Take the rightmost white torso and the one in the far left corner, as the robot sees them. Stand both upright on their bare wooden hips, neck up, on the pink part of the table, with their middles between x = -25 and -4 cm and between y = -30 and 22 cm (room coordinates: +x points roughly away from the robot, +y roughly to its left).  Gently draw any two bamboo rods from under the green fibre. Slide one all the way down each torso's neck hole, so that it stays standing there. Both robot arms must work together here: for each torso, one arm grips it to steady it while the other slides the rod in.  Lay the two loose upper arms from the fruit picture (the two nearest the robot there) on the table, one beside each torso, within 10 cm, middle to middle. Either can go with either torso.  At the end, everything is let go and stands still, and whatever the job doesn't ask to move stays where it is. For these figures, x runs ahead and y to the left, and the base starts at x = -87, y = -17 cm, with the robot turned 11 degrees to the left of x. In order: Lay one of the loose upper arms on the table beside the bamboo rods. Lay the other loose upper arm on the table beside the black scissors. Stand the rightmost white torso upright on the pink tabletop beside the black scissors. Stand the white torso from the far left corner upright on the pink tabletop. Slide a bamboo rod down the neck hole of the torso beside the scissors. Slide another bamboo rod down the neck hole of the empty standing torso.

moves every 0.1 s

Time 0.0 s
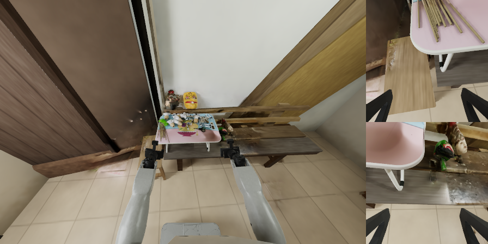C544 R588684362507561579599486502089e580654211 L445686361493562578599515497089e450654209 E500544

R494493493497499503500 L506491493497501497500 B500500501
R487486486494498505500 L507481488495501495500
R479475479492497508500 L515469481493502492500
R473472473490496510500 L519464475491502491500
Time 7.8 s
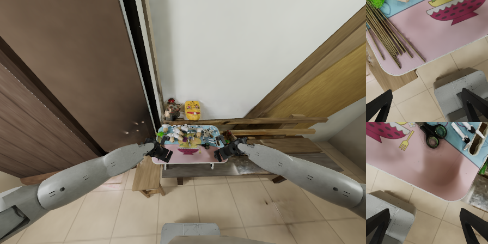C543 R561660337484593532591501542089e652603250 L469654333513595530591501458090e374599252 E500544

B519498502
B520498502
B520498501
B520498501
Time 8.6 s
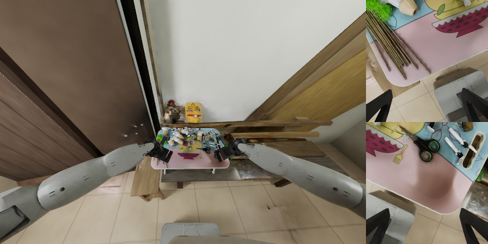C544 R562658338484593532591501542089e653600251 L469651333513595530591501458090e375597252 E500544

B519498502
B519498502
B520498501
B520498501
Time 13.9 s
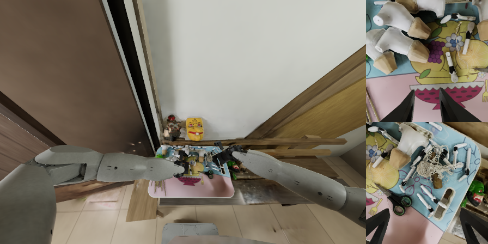C544 R563674337484593532591501543089e652604249 L499682325507591542599498490032e397588284 E500544

R499503499e488477495 L508497495501497504500e518485499
Re488477495 L515501493500496501500e523488500
R500502500e488477495 L513500495501496501500e523487499
R500504498e487477495 L509498494501498503500e520485498
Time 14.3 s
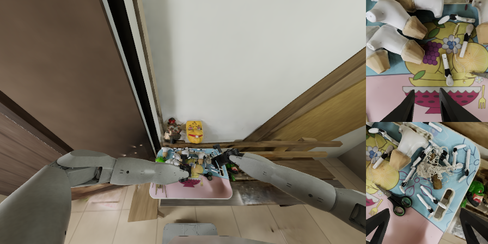C544 R564684336484593532591501542089e650609247 L503694323504590543600499493032e405598284 E500544

R499505498e487477496 L517501492501496501500e527489498
R500504500e486477496 L513501495501494502500e526487498
R500502501e486477497 L522505493502494503500e534492498
R500503499e486476497 L525504491502493502500e537492496
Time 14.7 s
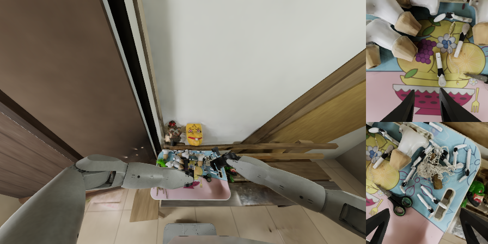C544 R561695337484593532591501542089e644614247 L505708323501589545600499501032e410608284 E500544

R500504498e488483497 L522510493501494502500e535498497
R500504499e491490497 L516511495501496502500e528501497
R499505497 L511510499501497502500
R500505501 L507509501
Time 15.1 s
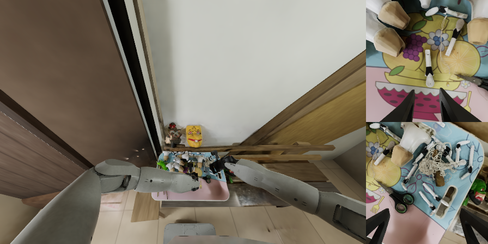C544 R560700336484594531591501542089e641614247 L511717323498589546600500506032e420613284 E500544

R501505502 L503509502
R501504502 L501507501
R500502501 L501507501
L501506501e498517480
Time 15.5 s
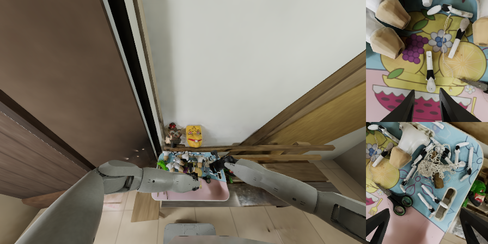C544 R560701337484594532591501542089e641614247 L511720325496588547600501506032e422615283 E500544

L501506501e497521475
L499511496e498521475
L495512492
L494508493
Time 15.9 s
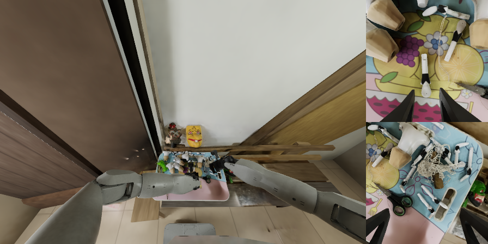C544 R560701337484594532591501542089e641614247 L512722324497589546600500507032e422622276 E500544

L498501497
L499498501
L499497502
L499498502
L499498501
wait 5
L501506506500498500500
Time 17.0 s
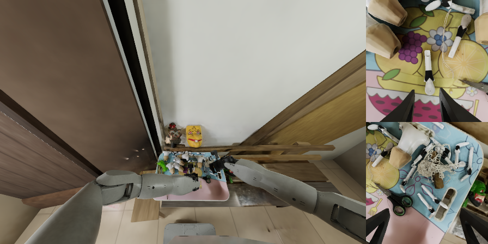C544 R560701337484594532591501542089e641614247 L511723324497589546600501506032e421622276 E500544

L501513511500496500500
L502517511500496500500e513519483
Re504490509 L506516506499497499500e513521478
Re505487511 L504518495
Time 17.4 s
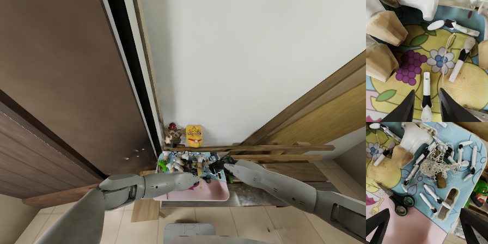C544 R558703335483594531590502543089e641614248 L511726333494588547599500513032e425627272 E500544

R502495503 L502516491
R505493508 L502511497
R503498502 L502508502e507509489
R500502496e503491508 L503504501e505508490
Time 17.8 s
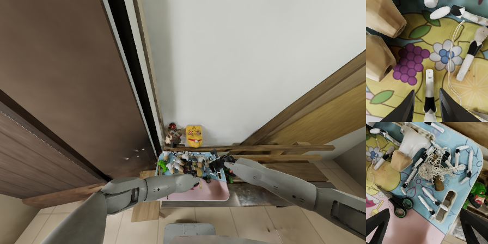C544 R559701337484593532591501542089e641612249 L511731333494588547599500513032e427629269 E500544

R499502495e503492507 L504503495
R500498500 L503505490499500500477
R501495505 L503502494499500500477
L503500496500500500489
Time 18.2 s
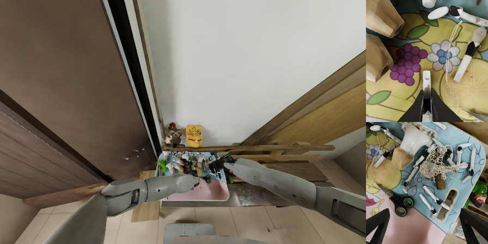C544 R559701337484593532590501543089e642611251 L512731332494588546599500513010e428630268 E500544

R500501497 L502499498
R500500498
hold
R493501500500504500460
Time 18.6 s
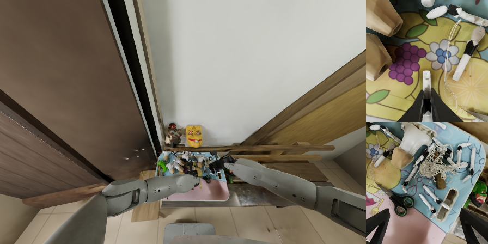C544 R560701337485594532591501541082e641611251 L512731332494588546599500513010e428630268 E500544

R486503501501509500460
R473507499502513500460 L500488498
R461511495502514502474 L500476496
R455513492502515503490e467530500 L494468492500505499500e474480511
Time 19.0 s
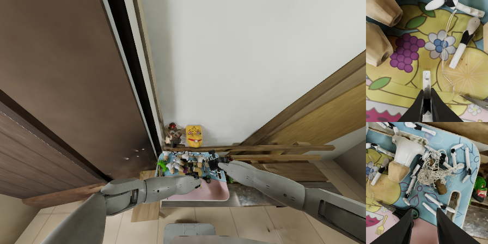C544 R553703339493592539598498522029e634619251 L513728326495589545599500511010e425629269 E500544

R457513493502517502500 L482464497501508500500e464475509
R462511496502516501500 L467477497502510500500
R463509497502515502500 L461490495502513501500e456486484
R472506498501511502500 L466499493501510501500e465497473
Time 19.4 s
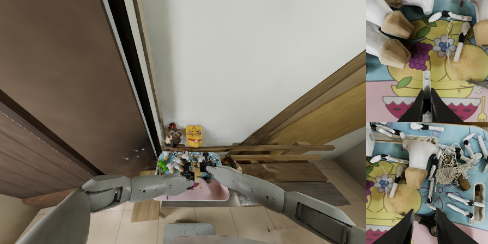C544 R540707337501590543600499499028e622628251 L504719326503588548600500495010e411621269 E500544

R473507498501511502500 L466508478498510501500
R473503499501506503500 L468505477498514500500
R491498508503510497500 L478496489499509501500e479491477
R493491515503508498500 L485493505e490503479
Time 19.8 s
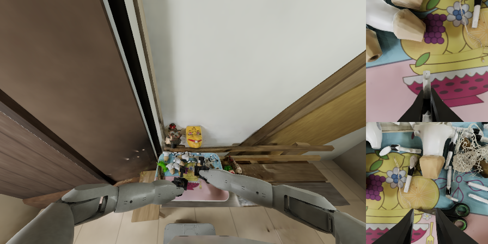C544 R532718333502591541600502491028e618630259 L495728318509589545598500480010e402624261 E500544

R497492516504510497500e492440584 L490496504502501500500
R489499515505516497500e472438592 L483502484499510500500
R484506512505520497500e456443590 L472504478499513500500
R484506513505520496500e455452577 L467501491500508502500e476491478
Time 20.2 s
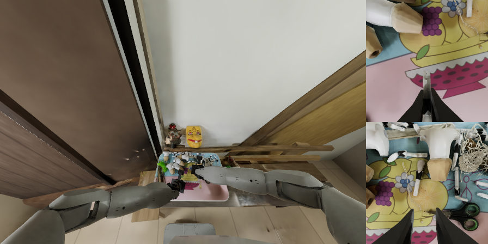C544 R527719333505591542598503482028e614621274 L490729312516589542595499468010e397623256 E500544

R485510517506519496500e451465563 L473498501501505502500e483496478
R487511522506518496500e453479546 L486497499501504500500
R488509524506514497500e460491528 L492500490499505500500
R486505518505507499500e473501511 L492500493499503500500
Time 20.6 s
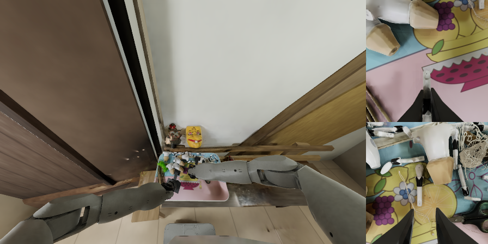C544 R524724338516588544593501464028e602616287 L485729312518589543593500462010e392622251 E500544

R489505508 L494498500e496499491
R497509499 L495497503e498501491
R502511498e500514485 L498499499
R501509500e501517483
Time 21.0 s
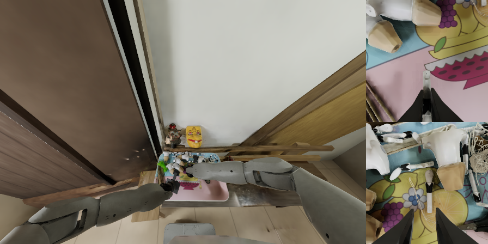C544 R521726341515587546593503464028e598619285 L484729312518589543593500462010e391622248 E500544

R501511496 L499497502
R503512495 L499497503
R501506499e499509489 L499497502
R498502500e500508490 L499498502
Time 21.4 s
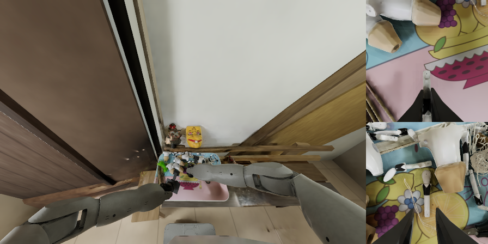C544 R523728342516587546593502463028e598623282 L484729312518589543593500462010e391622248 E500544

R498502496
R500503493
R499501496
R500500498
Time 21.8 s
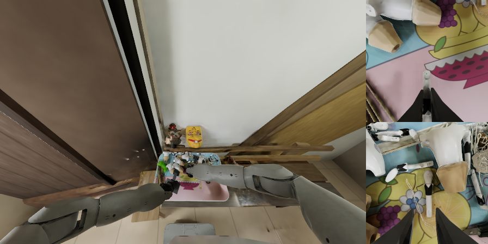C544 R523729341516588545593502463028e598624280 L484729312518589543593500462010e391622248 E500544

hold
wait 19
R502507502500499500500 L500507498
R505515505500497500500 L500515495501501500500
R505517505e496514484 L500518495
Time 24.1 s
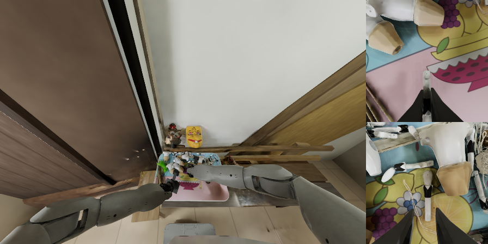C544 R524732343515588546594502466028e598625279 L483732313518588544592501461010e392623248 E500544

R505515503499498500500e496516481 L502518492
R502514497 L503513494
R502513496 L502507498e505506493
R499506504 L501505500e504506493
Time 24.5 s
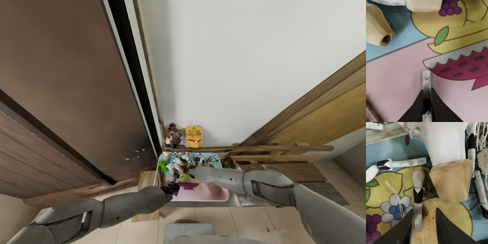C544 R527738342515588544594501467028e597630274 L483737311518588544592500461009e394626247 E500544

R498504507e493508491 L500509495
R496502504e494507491 L501505497
R497502498 L501502499
R497503495500500500480 L500501499499500501527
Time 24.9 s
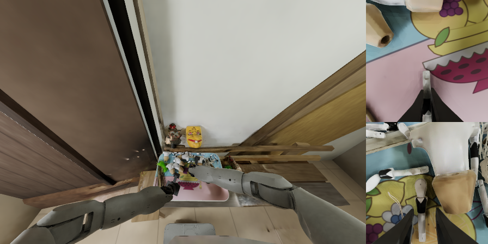C544 R527738345515588545594501467022e596632273 L484738311518588544592500461015e395627246 E500544

R497500498500500500480 L499501499499500501527
R497499500500500500492 L500500499500500500516
R497498501
R498499500
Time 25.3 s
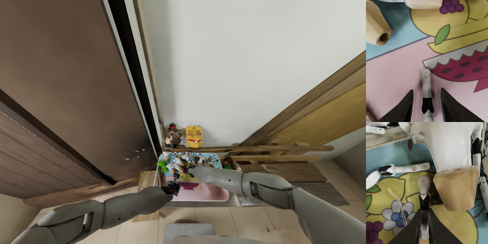C544 R526739344515588545594501467009e595632273 L484738311518588543592501461035e395627246 E500544

hold
hold
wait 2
R499485499 L499491499
R499472497 L499483497
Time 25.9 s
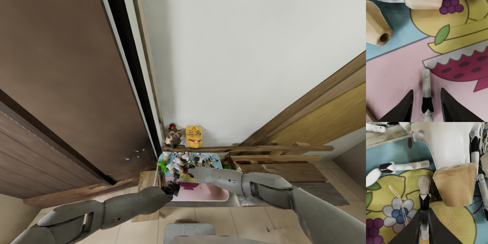C544 R526738343516588545594500467009e595632273 L484738311518588544592501461035e395627246 E500544

R497466497 L498476496
R502468501 L495473496
R505479506e511477520 L494479498
R504485509 L496486500
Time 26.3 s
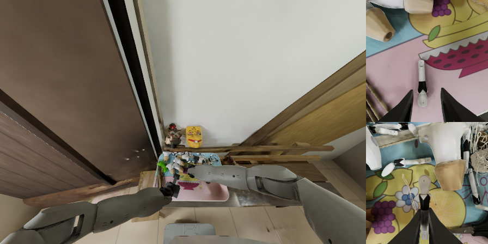C544 R524728341514588545595501468009e601624279 L484730307519589543592500460035e390623245 E500544

R502490508 L497490501
R502497501 L497490500
R501500498 L498491501
R502500499 L497495502e498499495
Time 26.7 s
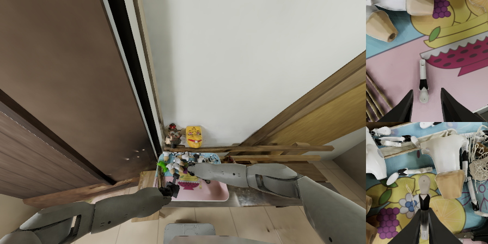C544 R524726343514588546595501467009e601623280 L483727307518589543592500460035e389622244 E500544

R502499499 L498497502e500500496
L498498500
L499500498
L499500498
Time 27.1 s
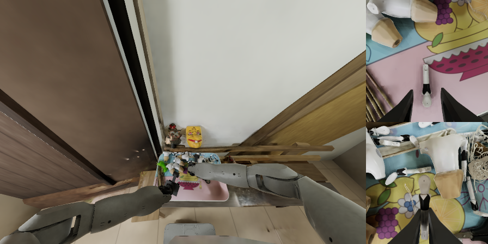C544 R525727343514588545594501467009e601623280 L483726309518588544592500461035e389622244 E500544

L499498500
L499498500
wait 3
R503500488500496500500
R506500476500492500500
R511502467500490500500e528507474
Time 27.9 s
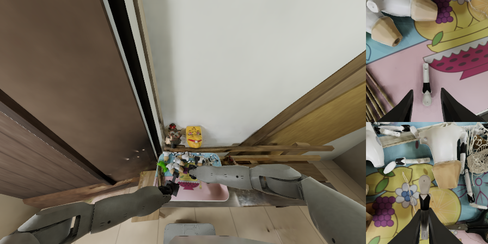C544 R525726337511588546597501474009e605623278 L483726308518588543592500461035e389622244 E500544

R514502466500490500500e530511467
R514505462499490501500e529510466
R514506458499489500500
R512505461499489500500
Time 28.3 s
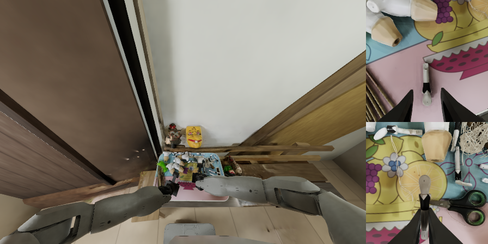C544 R530729322505588547599501488009e616626267 L483726308518588543592500461035e389622244 E500544

R511501465500489500500e524504469
R506498482501493501500e516508470
R507500477500493501500e517507469
R510505462498490500500
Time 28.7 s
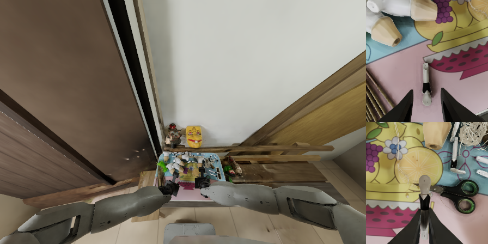C544 R533727314499587549600502500009e623628257 L483726308518588543592500461035e389622244 E500544

R512506456498489500500
R512505464500490500500e520500469
R511505471501490500500e517503465
R507514478500494500500e507508469
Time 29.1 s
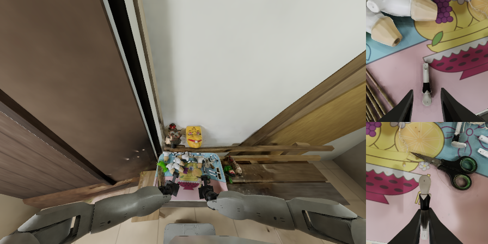C544 R537730303492587549599502513009e629628248 L483726308518588543592500461035e389622244 E500544

R504524481498497500500
R502521491
R496510500
R494504506e493508489
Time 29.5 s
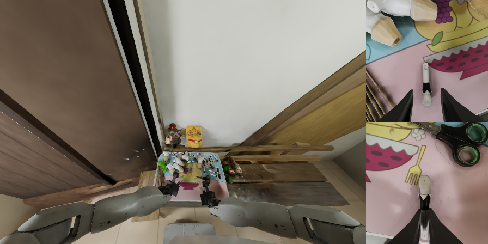C544 R540738296493589546599500515009e629630243 L483726308518588543592500461035e389622244 E500544

R494505505e493509487
R497506497
R498506490
R497501495499499500526 L494496511498498500529
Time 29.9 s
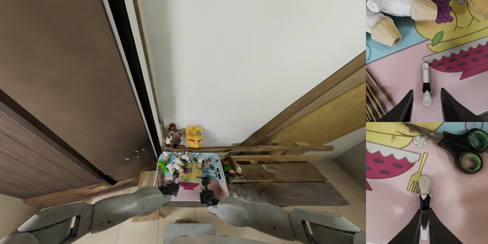C544 R539739299492588548599501514009e628633240 L483726308518588543592500461035e389622244 E500544

R497498500500499501526 L489493521496497501529
R498498501500500501516 L484490530495495502516
L481486540496494502500
L483487537497495502500
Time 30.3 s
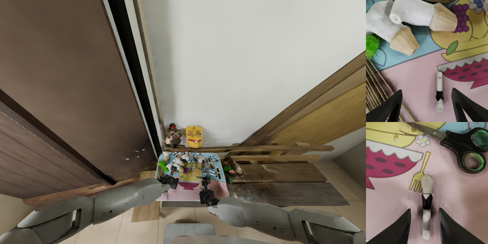C544 R538739298491588547599502515035e628633240 L477724318514592536594499466064e389621248 E500544

R500490499 L483490533496496502500e503497508
R500482497 L484490533495495501500e505499509
R500477496e509495490 L483491532494494501500
R504486499e506497490 L493494519496497500500
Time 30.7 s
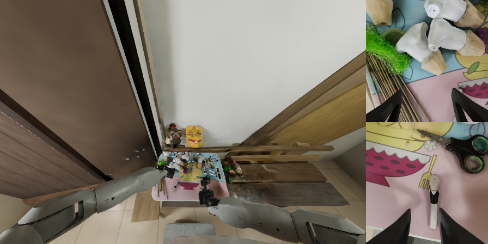C544 R536732298490587547599503515035e629632239 L469721331509595531596500473064e390620252 E500544

R505485506498501499522 L493492522497497501500
R504483508495500498522 L488491527496496501500
R502475517495500499512 L487490532495495501500
R501479520 L491489528498497501500
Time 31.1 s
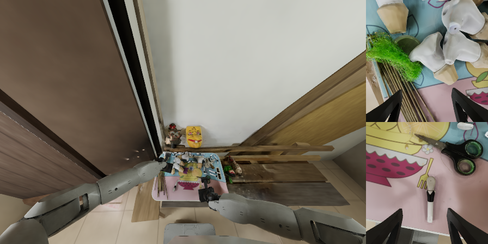C544 R536727300491591541599503515056e630630240 L465719339506597525597500478064e392619256 E500544

R502486528497501499500e496499508 L493491527498497501500
R502492531492501498500e490501513 L492494527496496501500
R501495532490501497500 L491496530495495501500
R497493526495501499500 L494496523498496500500
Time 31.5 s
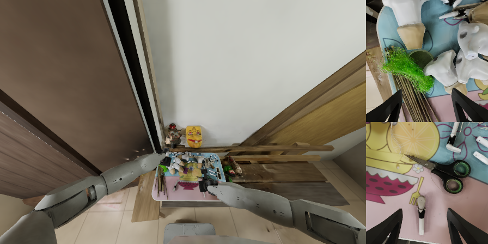C544 R538725310495595531599501514056e628630245 L460718348503598519598501483064e396618262 E500544

R496489532495501500500 L497497523499496500500e508492519
R498491532492501499500 L498502523498496500500e512492522
R501492538491501497500 L496501531499495501500
R498490531496501499500 L500497524500496500500
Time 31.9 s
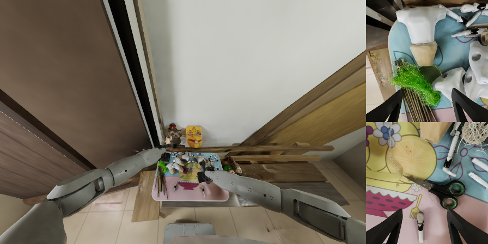C544 R538722322496598520599501512056e623630254 L458720356500599517599502489064e400617269 E500544

R496491532496502500500 L504504519499496499500
R498495532492503499500 L503511520498496499500e520498519
R502498536491504498500 L503514524499495500500e525498523
R497498539493507500500e478490534 L505508527500495500500
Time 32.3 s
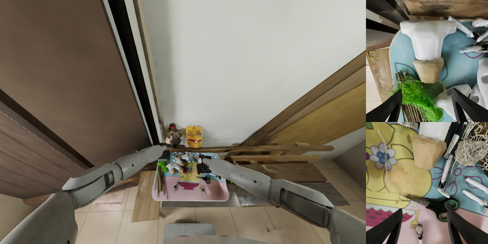C544 R538722333497600509600502507056e615630262 L457725363499599514600502494064e407618274 E500544

R498497541495509500500e479487535 L506506524500495499500
R500496536497507499500 L506504517500497499500
R501500528498508499500 L504501509
R501506517498509499500 L503499503
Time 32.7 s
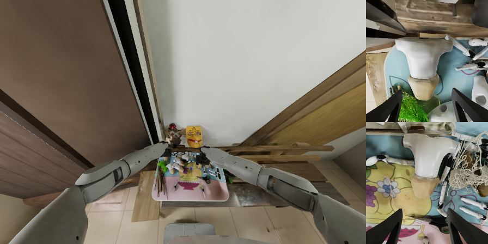C544 R538721347498600505600502495056e609627272 L459727368500599514600501498064e413619278 E500544

R500507512498508500500e489493515 L501498502e499491507
R499505510498506500500e492491515 L500497502e498489508
R502500515500504500500 L500493506
R502495519501505500500 L499493507
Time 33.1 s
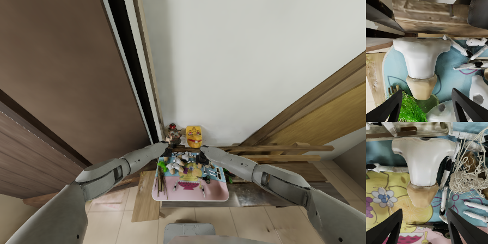C544 R538725349499600501599501487056e605626275 L460727369500599514600500498064e413617280 E500544

R500498513500504500500
R499501507500504500500
R499502506500504500500 Le499491507
R501502506499504500500 Le499490507
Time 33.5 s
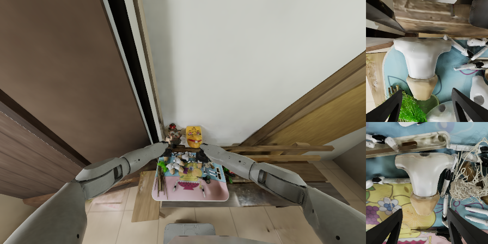C544 R538725352499600502599502483056e602626277 L460727368500599514600500498064e413616280 E500544

R501501504 L500495505
R500499502 L500496504
hold
L500501497
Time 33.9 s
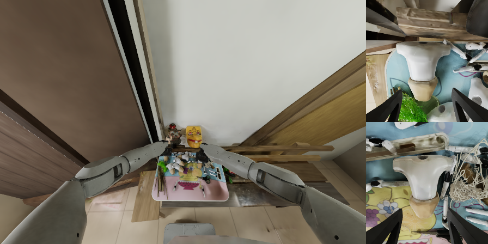C544 R538726353499600501598501481056e601626277 L460726370500599515600500498064e413615281 E500544

hold
hold
hold
hold
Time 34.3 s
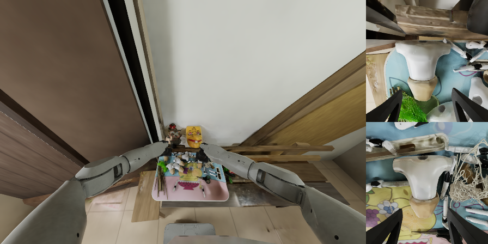C544 R538726353499600501598501481056e600626277 L460726369500599515600500498064e413615282 E500544

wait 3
R500507503500499500500 L498508501
R499515506 L497516503
R498517507500498500500 L495520503500499502500
R497517505500497500500 L501519503
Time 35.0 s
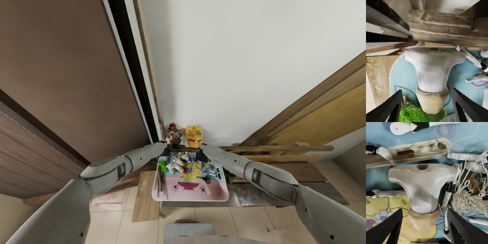C544 R538732355499600501598502481056e596627278 L456731372499599515600501500064e416616282 E500544

R498512504 L504515500
R499507504 L505511499
R500504503 L503508499
R501504502 L500506500
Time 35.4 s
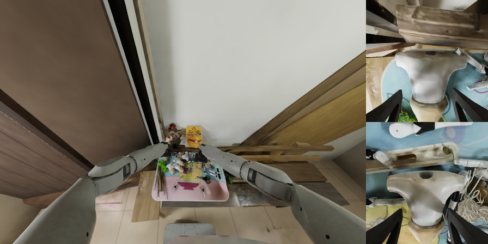C544 R538735356499600501598502482056e593628279 L457735372499599515600501500064e420618283 E500544

R500505501 L501506499
R500505501 L502507498
R500503500 L503505498
L503502497
